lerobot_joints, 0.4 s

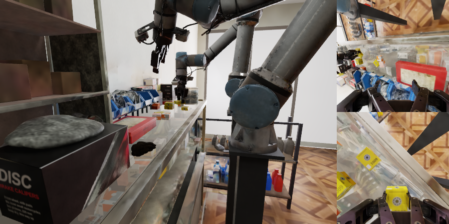R joints 75 -94 135 -131 -90 -59, 386 -273 81, 0 0 -100, -70 71 0, 44. L joints 79 -119 133 -130 -118 -17, 363 252 293, 31 -53 -79, 9 84 -54, 74. Camera 105 1018 264, 27 -94 -19, -96 -27 0
{"right_j1.pos": 75.4, "right_j2.pos": -94.2, "right_j3.pos": 135.3, "right_j4.pos": -130.9, "right_j5.pos": -90.3, "right_j6.pos": -58.5, "right_grip.pos": 50, "left_j1.pos": 79.1, "left_j2.pos": -119.3, "left_j3.pos": 132.9, "left_j4.pos": -130.1, "left_j5.pos": -117.7, "left_j6.pos": -16.7, "left_grip.pos": 84}

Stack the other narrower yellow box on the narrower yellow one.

{"right_j1.pos": 56.5, "right_j2.pos": -94.7, "right_j3.pos": 134.3, "right_j4.pos": -129.7, "right_j5.pos": -90.6, "right_j6.pos": -116.1, "right_grip.pos": 4, "left_j1.pos": 79.1, "left_j2.pos": -119.3, "left_j3.pos": 132.9, "left_j4.pos": -130.1, "left_j5.pos": -117.7, "left_j6.pos": -16.7, "left_grip.pos": 84}
